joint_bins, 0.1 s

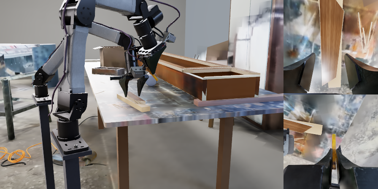R joints 21 98 91 -55 5 11, 370 -179 184, 47 9 -88, 15 -99 -2, 7. L joints -35 132 113 -61 19 59, 375 22 48, -5 -36 -93, -100 9 2, 62. Camera -151 -1103 331, 44 87 -23, 89 -46 -1

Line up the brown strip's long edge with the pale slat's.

128 128 128 128 128 128 0 128 128 126 129 128 128 184
